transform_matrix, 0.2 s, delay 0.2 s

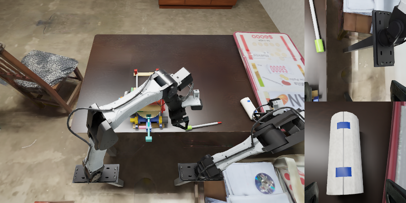R 280 -619 74, 70 14 -70, 22 -98 2, 72. L 186 -150 218, -26 -47 -84, -96 1 29, 86. Camera -98 -2 843, 51 -2 -86, -2 -100 2
right matrix: 0.679 0.215 0.702 0.280 0.163 -0.976 0.142 -0.619 0.716 0.019 -0.698 0.074; gripper: 0.072
left matrix: 0.128 -0.958 -0.256 0.186 -0.881 0.009 -0.473 -0.150 0.456 0.286 -0.843 0.218; gripper: 0.086

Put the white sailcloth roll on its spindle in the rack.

right matrix: 0.680 0.229 0.697 0.280 0.156 -0.973 0.168 -0.615 0.717 -0.006 -0.697 0.067
left matrix: 0.182 -0.975 -0.128 0.202 -0.945 -0.138 -0.296 -0.196 0.271 0.175 -0.947 0.107
